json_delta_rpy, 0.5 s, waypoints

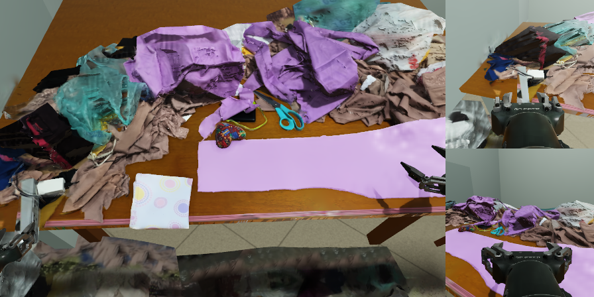R 427 -354 126, 95 22 -23, 23 -97 2, 102. L 485 605 67, 82 2 -57, 3 -100 0, 62. Camera 158 198 709, 55 -13 -82, -23 -97 0

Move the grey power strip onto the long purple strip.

{"left": {"position": {"x": 38.1, "y": 4.5, "z": -42.4}, "rotation": {"roll": 0.1, "pitch": 0.5, "yaw": 0.4}, "grip": 0.11}}
